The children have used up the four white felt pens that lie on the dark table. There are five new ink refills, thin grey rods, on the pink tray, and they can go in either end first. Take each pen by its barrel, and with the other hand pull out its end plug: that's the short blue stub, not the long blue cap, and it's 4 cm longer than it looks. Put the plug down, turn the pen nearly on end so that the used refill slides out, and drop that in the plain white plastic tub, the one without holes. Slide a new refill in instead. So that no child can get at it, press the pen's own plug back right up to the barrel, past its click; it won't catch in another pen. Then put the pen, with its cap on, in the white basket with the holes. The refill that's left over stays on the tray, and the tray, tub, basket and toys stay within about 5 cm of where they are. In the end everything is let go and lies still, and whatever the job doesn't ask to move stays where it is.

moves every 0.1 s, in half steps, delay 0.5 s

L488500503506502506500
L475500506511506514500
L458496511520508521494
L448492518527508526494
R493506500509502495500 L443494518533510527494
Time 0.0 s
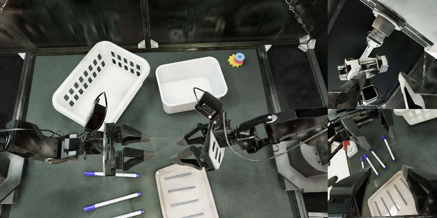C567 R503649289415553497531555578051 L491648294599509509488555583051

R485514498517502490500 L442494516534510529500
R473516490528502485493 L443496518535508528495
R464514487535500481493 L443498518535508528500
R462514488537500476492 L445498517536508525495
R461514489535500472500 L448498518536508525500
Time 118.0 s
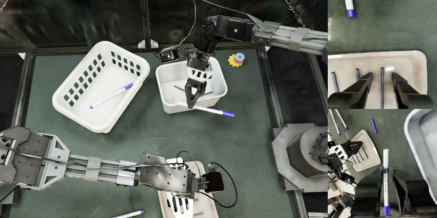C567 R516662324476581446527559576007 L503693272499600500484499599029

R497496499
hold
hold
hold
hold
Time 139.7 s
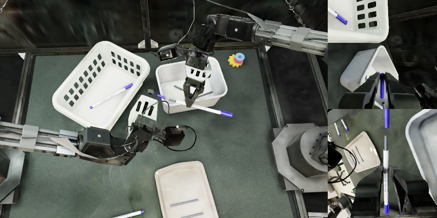C567 R514660325475582448525558578007 L489658335526549583535415539007

L514488503500504504494
L514494503
L513502499
L512502500
L512502497
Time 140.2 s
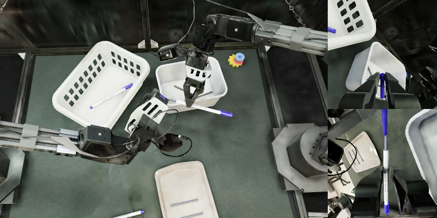C567 R514660325475582448525558578007 L493655335528550582558423526007

L512502497
L511502496
L505502497
L502500496
hold
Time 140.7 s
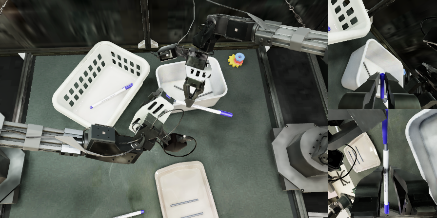C567 R514660325475582448525558578007 L496655335529550582558423527007

hold
hold
hold
L500502496
L502502496
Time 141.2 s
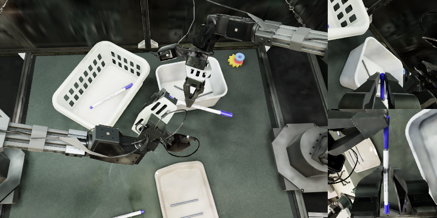C567 R514660325475582448525558578007 L497655335528550582558423527006

L507500496
L507498496
L507500496
L503500498501498497494
L502498496500498496494
L502498496497496490494
L503496498496494486494
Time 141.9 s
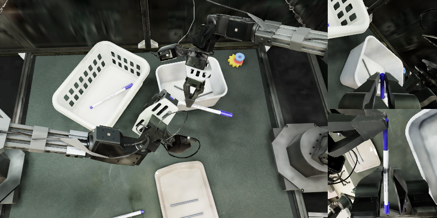C567 R514660325475582448525558578007 L498655334528550582558423527007

L501500497495488480494
L500502496494486478494
L500504496493484474495
L499506494492484472495
L502510492492482467495
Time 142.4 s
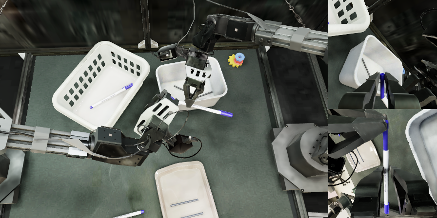C567 R514660325475582448525558578007 L498655334528550582555422529007

L502510492491482466495
L503508493494486471495
L506506494495488477495
L509506495498492485495
L510502494498494489495
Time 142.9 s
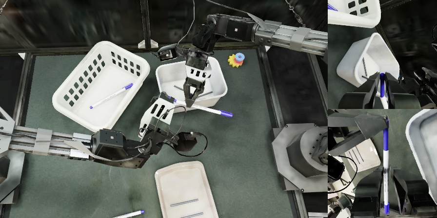C567 R514660325475582448525558578007 L498658333527550582530414542006

L509500495499498494494
L504498495
hold
hold
hold
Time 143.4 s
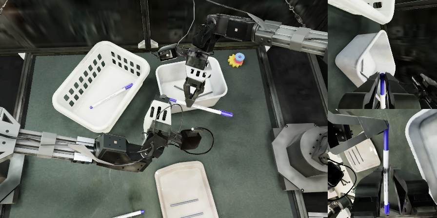C567 R514660325476582448525557578007 L499659332527549583516413546007

hold
hold
L513500494
L525502492
L532502490
L530502491
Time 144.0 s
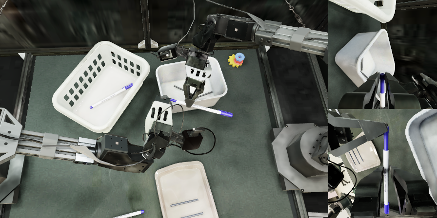C567 R514660325475582448525558578007 L499659331528549583515413546007

L531502489
L531502489
L535500488
R493496497 L539500483
R491496494 L530498484500506500494
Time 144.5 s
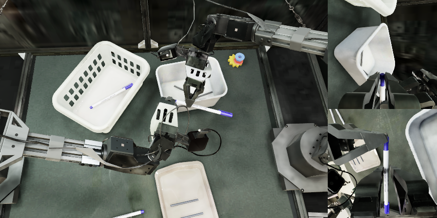C567 R514660325475582448525557578007 L504659330528548583513413547007

R487494494 L524494481500508500494
R484494493499502505494 L521494480502510499494
R484494493 L519494481502510499494
R484492493499502505494 L511492484502510499494
R486494492 L501492486502510499494
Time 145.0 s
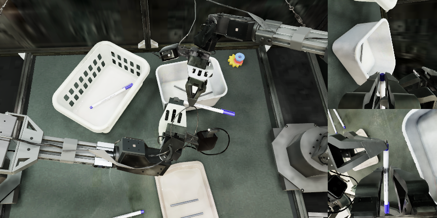C567 R516661326478582448526556578007 L507660331524549584512413547007

R484494493 L491494489502510499494
R486494492 L483494491500508500494
R490494492 L488494491500506500514
R494496494 L493496492500504500514
R498498497 L497496495500502500511
L496492500
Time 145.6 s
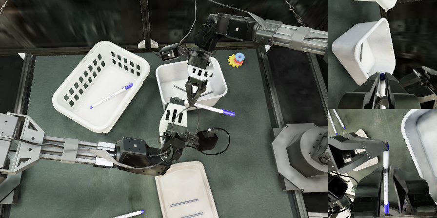C567 R516661326476582448526557578007 L507660331525548584513412546007

L493492504
L495492503
L496490505
L486492508
L479494508
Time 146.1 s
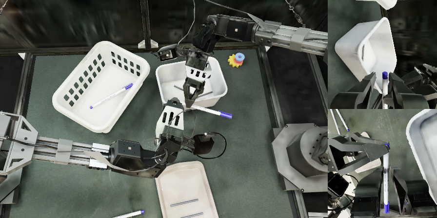C567 R514660324475581447525558577007 L506660329528548583515413546019

L474496511
L483498510
L484500512
L482502513
L480500514
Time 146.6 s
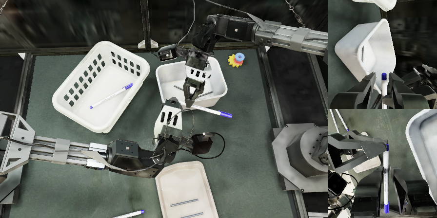C567 R514660325475581447525558578007 L504659329528548583515412546020

L480500517
L480500517
L485502514
L491502512
L495502510
